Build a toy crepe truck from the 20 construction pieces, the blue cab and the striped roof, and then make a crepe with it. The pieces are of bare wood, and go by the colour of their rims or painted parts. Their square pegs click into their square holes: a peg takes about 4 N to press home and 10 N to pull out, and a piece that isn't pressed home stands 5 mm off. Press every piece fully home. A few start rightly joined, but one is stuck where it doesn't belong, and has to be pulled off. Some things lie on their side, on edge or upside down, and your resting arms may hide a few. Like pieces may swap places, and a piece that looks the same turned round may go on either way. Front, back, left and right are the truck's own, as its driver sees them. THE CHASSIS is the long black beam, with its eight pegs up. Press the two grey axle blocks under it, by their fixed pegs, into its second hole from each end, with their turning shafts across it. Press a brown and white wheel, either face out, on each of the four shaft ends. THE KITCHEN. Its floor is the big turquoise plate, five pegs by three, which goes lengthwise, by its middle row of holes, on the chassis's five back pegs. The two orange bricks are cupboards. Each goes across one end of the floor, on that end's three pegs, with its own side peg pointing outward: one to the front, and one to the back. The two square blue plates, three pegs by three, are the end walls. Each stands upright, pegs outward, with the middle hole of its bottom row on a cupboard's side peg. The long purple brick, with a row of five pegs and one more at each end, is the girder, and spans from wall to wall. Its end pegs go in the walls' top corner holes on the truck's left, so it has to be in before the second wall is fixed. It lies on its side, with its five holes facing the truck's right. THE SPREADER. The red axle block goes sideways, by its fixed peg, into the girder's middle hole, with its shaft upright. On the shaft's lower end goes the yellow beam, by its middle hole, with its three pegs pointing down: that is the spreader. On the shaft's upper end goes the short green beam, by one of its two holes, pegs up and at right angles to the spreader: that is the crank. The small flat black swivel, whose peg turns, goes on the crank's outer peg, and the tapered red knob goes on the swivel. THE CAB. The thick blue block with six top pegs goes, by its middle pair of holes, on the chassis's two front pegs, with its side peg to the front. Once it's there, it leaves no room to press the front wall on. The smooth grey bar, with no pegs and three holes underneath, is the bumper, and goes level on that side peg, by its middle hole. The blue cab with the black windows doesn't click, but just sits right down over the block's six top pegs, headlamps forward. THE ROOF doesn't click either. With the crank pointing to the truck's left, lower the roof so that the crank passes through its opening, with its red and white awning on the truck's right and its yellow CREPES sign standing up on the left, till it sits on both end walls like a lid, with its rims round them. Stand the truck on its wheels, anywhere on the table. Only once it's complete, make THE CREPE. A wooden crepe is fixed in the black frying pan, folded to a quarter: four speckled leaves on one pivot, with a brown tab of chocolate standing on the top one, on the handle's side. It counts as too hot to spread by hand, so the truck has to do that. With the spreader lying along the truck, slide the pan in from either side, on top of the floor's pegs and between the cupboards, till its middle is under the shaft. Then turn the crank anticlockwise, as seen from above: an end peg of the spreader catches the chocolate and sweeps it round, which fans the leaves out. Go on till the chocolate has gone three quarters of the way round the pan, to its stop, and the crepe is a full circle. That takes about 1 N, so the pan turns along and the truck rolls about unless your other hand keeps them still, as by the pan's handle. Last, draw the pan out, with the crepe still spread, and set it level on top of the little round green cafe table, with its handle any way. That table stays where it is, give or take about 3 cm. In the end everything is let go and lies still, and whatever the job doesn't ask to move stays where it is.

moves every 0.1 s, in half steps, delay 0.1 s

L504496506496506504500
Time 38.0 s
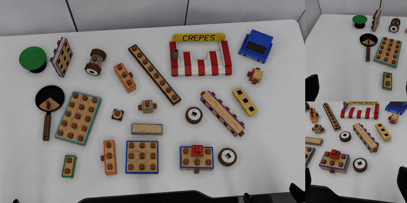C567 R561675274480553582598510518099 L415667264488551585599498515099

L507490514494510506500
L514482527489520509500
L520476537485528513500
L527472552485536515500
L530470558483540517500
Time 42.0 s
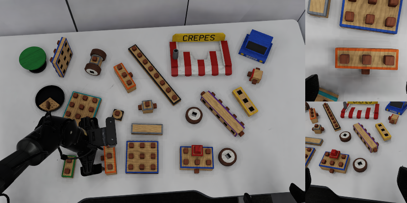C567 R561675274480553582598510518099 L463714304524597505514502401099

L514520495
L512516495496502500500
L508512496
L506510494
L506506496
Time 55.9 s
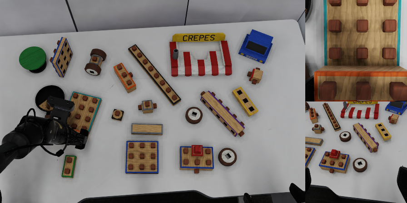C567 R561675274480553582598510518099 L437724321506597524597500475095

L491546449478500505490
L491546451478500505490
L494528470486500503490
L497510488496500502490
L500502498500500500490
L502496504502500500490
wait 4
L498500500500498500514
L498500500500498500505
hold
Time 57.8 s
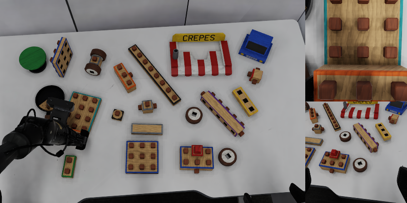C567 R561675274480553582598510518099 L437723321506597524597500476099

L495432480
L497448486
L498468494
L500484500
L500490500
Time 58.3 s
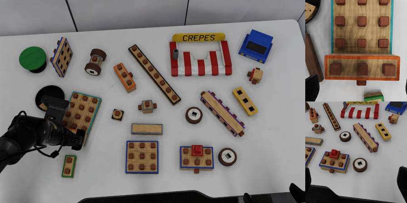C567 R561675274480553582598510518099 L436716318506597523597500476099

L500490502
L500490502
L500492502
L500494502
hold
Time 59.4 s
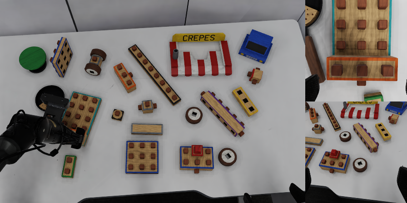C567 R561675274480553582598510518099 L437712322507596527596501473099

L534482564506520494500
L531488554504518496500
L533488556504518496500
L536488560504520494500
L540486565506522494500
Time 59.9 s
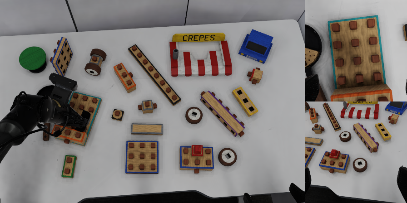C567 R561675274480553582598510518099 L442708334512595530592501461099

L544484567506526494500
L546484567508526495500
L544488561506526494500
L550498561506530492500
L556508562504534492500
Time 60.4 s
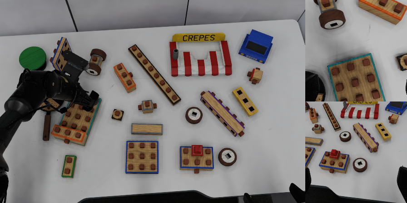C567 R561675274480553582598510518099 L451703350522591534582501443099

L547512547502528494500
L549524543502532494500
L555532543502536494500
L548530533500530494500
L547530525500528494500
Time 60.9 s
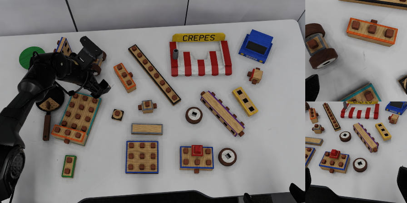C567 R561675274480553582598510518099 L460707360532590531568501427099

L545530523500528494500
L545528523502526494500
L539524514502522494500
L534524508500516494500
L530524506498512496500
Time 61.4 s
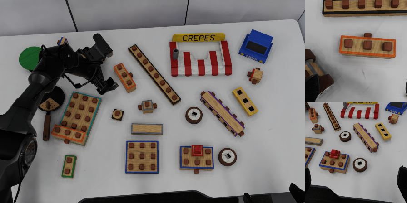C567 R561675274480553582598510518099 L465711365538588528557501418099

L526524504498508496500
L524522501498506496500
L524520501498506496500
L524520503500506496500
L524520503500506496500
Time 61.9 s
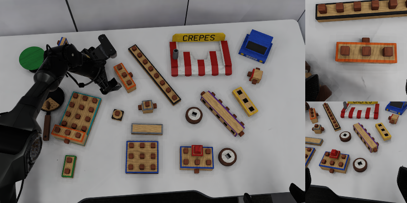C567 R561675274480553582598510518099 L467714366540588527554501416099

L522516501
L518512501
L514508501
L512506499
L512506499
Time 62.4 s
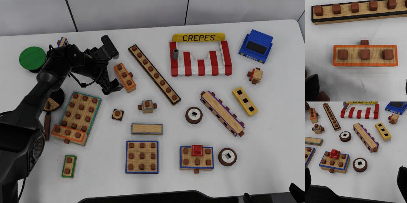C567 R561675274480553582598510518099 L468716366540588526552501415099

L512506499
L510506499
L506504500
L504502502
hold
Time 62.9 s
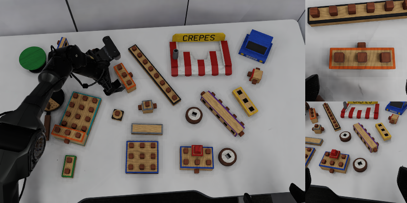C567 R561675274480553582598510518099 L470716366542587525552500415099

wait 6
L504508500
L506512502
L508516504
L510516505
L508516504
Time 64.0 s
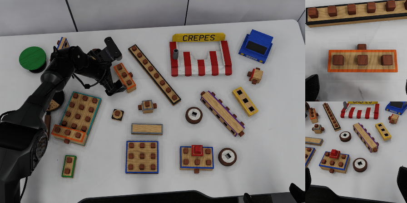C567 R561675274480553582598510518099 L471719366542587526552500415099

L508516504
L508512502
L504506502
hold
hold
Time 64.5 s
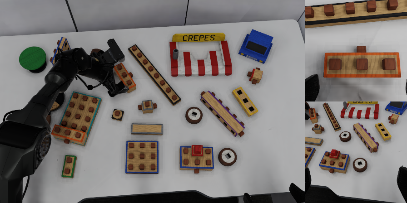C567 R561675274480553582598510518099 L472721367542587526552500414099

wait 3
L502504500
L502506500498500500500
L506512502
L508516502
L510518503
L510518503
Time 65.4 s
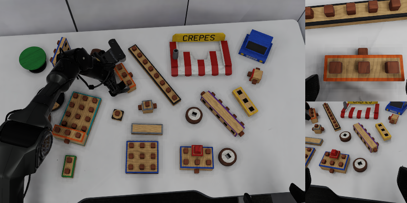C567 R561675274480553582598510518099 L473724368542587525551500414099

L506512502
L506510502
L506510504
L506510504
L504508502
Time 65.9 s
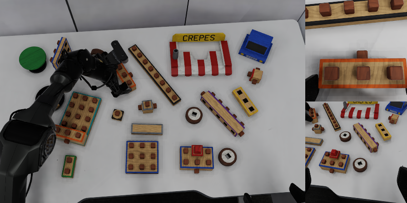C567 R561675274480553582598510518099 L474726368542587525551500414099

L502504500
hold
hold
L500500500500498498460
L500500500500498500460
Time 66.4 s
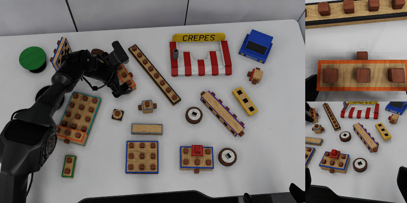C567 R561675274480553582598510518099 L475726369542587525552500414095

L500500500500500500460
L500500498500500500460
L500500498500500500460
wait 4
L500482498
L500464498
L492440502502492500490
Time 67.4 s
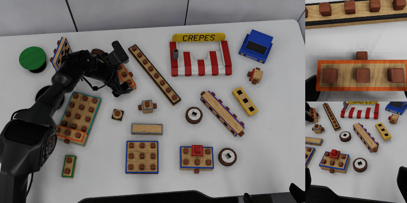C567 R561675274480553582598510518099 L475725368542587525553499415095

L484420507504486500490
L465418512506474502490
L451428509506464502490
L438450498504456502490
L428464496506450502490
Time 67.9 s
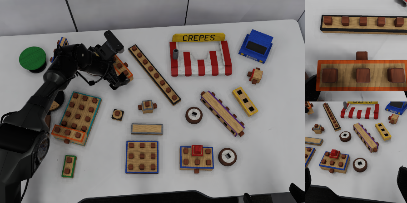C567 R561675274480553582598510518099 L470712369536587534567501426095

L423476485504450502490
L421480479504450500490
L422486467504450498490
L424490461506450498490
L432504458504458498490
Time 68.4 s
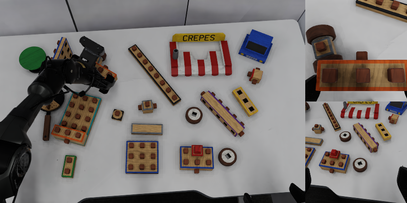C567 R561675274480553582598510518099 L455710360521587545590501456095

L444512459502466498490
L456516465500476500490
L466510474500480500490
L473510484502486500490
L479510491504490500490
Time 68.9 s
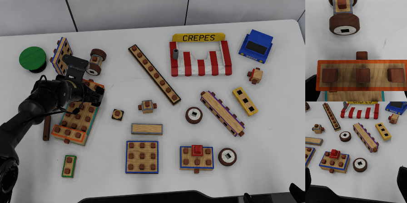C567 R561675274480553582598510518099 L448714352514588545595500470095

L482510495504494500490
L484506499
L486504501504496502490
L486504501
L486504499502496500490
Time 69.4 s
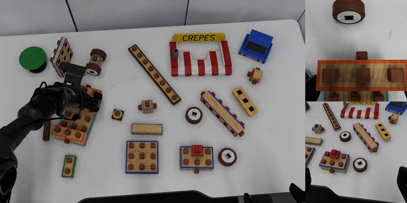C567 R561675274480553582598510518099 L446718350513588546597499474095

L486504499
L488500501
L492494505
L494492508
L493490510
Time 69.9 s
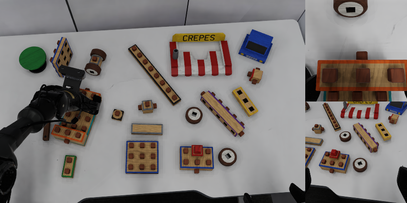C567 R561675274480553582598510518099 L446719348513588545597499474095

L493490510
L494490508
L496492508
L498494506
L500496504
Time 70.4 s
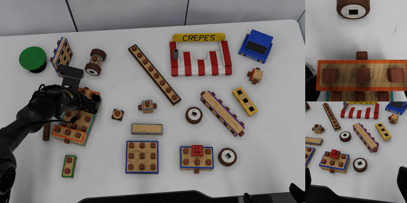C567 R561675274480553582598510518099 L445718349513588546597500475095

L500498504
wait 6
L500504498
L498508498
L498508498
L498512496
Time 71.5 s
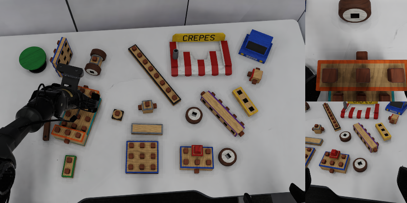C567 R561675274480553582598510518099 L445718350513587548597500474095

L500514494
L500514492
L498516492
L498516492
L499516490
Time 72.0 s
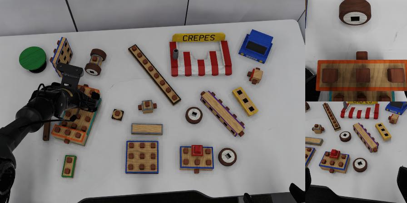C567 R561675274480553582598510518099 L445717350513587548597500474095

L499516490
L498514492
L500508494
L500504498
hold
hold
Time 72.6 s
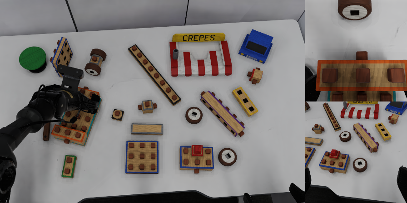C567 R561675274480553582598510518099 L445719349512588547597500475095

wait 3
L500500498
L500502498
hold
L500504500
hold
L500504500
hold
L500504500
L500506498
L500508498
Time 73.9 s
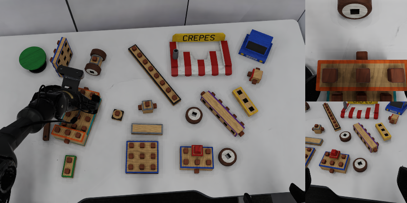C567 R561675274480553582598510518099 L445720349513587547597500475095

L500508498
L500506498
L500504498
L500504498
hold
L497526486492502502490
L496550472484502503490
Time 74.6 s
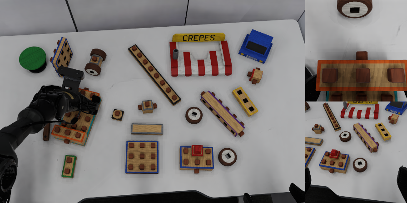C567 R561675274480553582598510518099 L445721349513587547597500474095

L493566457478502505490
L489584445472502506490
L488596433466502506490
L487606421459502508490
L487602423461502508490
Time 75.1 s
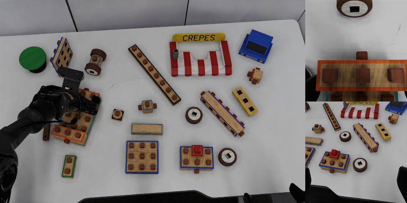C567 R561675274480553582598510518099 L445722349513587547597499474095

L488592429465502508490
L488590431465502508490
L488590431465502508490
L491570445474502506490
L494552462482500505490
L495536476488500503490
L499520488494500502490
L498508492496500502490
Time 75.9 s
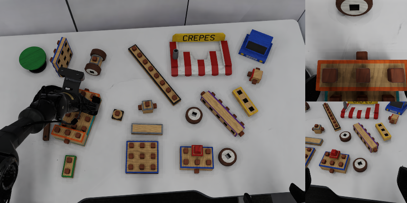C567 R561675274480553582598510518099 L445722349513587547597499474095

L502494502502500500490
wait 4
L500500498500500500514
L500500498500500500505
hold
hold
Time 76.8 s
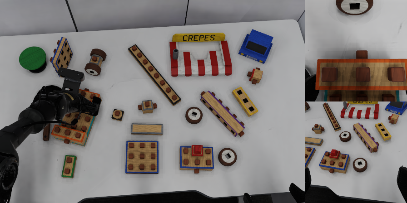C567 R561675274480553582598510518099 L445723349513588546597499475099

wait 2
L498484494
L497472486
L493454476
L490444465
L492460471
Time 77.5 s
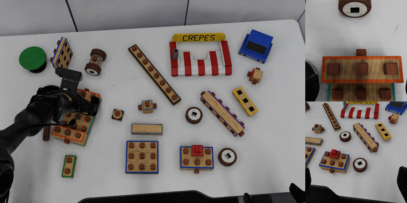C567 R561675274480553582598510518099 L444716347513587548597500474099

L495482482
L497498490
L496502492
L496502494
L498500494
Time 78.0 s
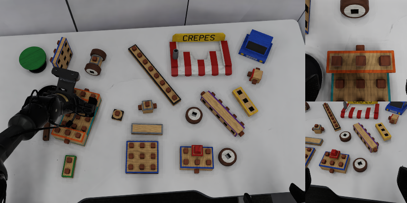C567 R561675274480553582598510518099 L444714345513587548597500474099

L498500496
hold
hold
hold
hold
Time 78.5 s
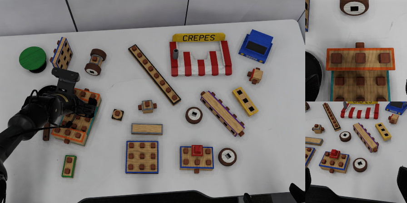C567 R561675274480553582598510518099 L444714344513587547597499474099

L516494507496502500500
L533488512490502497500
L557478518484502497476
L573476517478502497476
L560486510482502499488
L560494496476500503470
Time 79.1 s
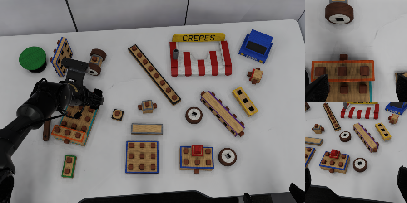C567 R561675274480553582598510518099 L454708348515591537596495474069

L567502486470500504470
L568516472461500510484
L559528460459498514500
L536528466469498510500
L524528465473498512500
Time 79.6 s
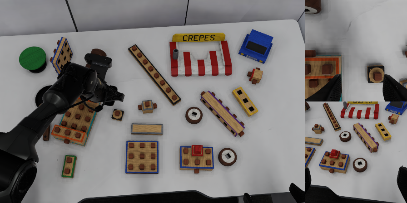C567 R561675274480553582598510518099 L466711343509598516597495476046

L522526469477498513500
L522524469477498513500
L520520473481498509500
L513520481486500507500
L509522487490500505500
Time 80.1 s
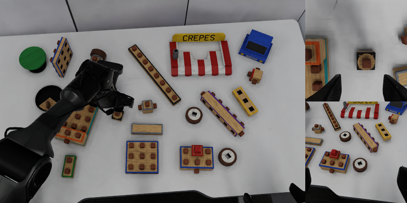C567 R561675274480553582598510518099 L469714338503600505597499477046

L507522490494500506500
L506524492494500504500
L508522493494500504500
L509524491494500504500
L506518492
